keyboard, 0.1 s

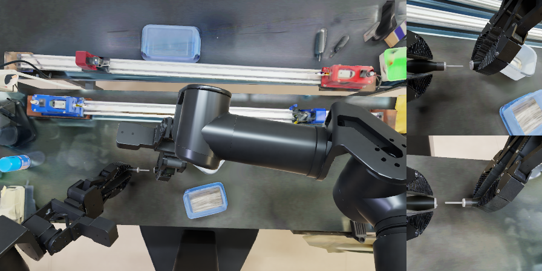R -118 782 -81, -33 86 -38, 4 42 91, 23. L -217 785 -85, 46 77 44, -2 50 -87, 21. Camera 861, -1 100 1, 100 1 0

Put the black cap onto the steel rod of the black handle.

R> a1 f1 x23 L> x21
